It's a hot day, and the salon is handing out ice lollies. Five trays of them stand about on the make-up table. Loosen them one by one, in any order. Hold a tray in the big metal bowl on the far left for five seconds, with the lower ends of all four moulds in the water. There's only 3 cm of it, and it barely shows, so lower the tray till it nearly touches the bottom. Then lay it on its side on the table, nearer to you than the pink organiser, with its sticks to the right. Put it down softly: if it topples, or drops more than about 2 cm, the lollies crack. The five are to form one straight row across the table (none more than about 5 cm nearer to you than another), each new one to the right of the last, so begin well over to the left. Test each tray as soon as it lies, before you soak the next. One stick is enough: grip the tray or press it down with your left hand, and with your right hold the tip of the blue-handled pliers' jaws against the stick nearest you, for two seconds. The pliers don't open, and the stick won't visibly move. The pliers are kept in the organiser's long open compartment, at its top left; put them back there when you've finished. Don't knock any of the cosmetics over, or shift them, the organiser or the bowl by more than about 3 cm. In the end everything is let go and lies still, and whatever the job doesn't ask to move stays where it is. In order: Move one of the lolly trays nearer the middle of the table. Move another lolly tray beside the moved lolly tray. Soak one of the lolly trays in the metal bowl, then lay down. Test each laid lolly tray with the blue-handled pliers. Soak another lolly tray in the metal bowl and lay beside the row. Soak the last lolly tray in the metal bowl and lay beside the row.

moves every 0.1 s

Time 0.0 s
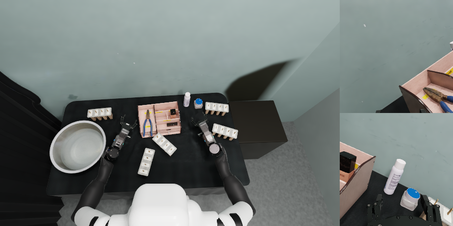C562 R544771388469509595588466532072e585748248 L434771385530508595587537469072e395748246

R509496492497505501500
R517492483493510502500
R522489476492513503500
R523488474492514504500
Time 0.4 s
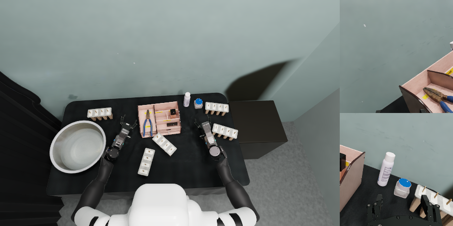C562 R551768381484518597594472521072e588748241 L434771385530508595587537469072e395748246

R515493482494509503500
R516494482494509503500
R523495477492512504500
R516494482495509503500
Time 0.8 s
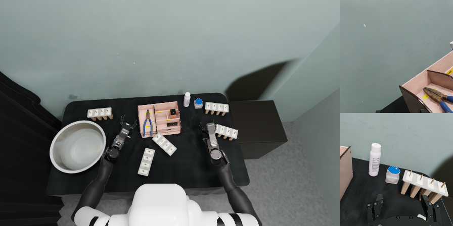C562 R558766373497527596597478509072e589748234 L434771385530508595587537469072e395748246

R517497481495509504500
R523500476492512506500
R517499481495509504500
R517501482495509504500
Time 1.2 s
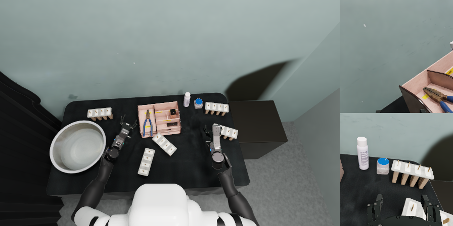C562 R566766365509535593599485497072e587749228 L434771385530508595587537469072e395748246

R522507476492512506500
R517504482495510505500
R516506483496509505500
R519510480494510506500
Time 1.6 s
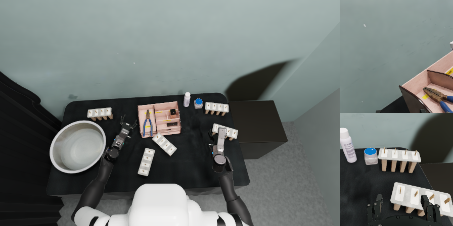C562 R573769357519544588598491483072e583751223 L434771385530508595587537469072e395748246

R518510481494510506500
R510505490498505503500
R507505492499504503500
R509507490497505503500
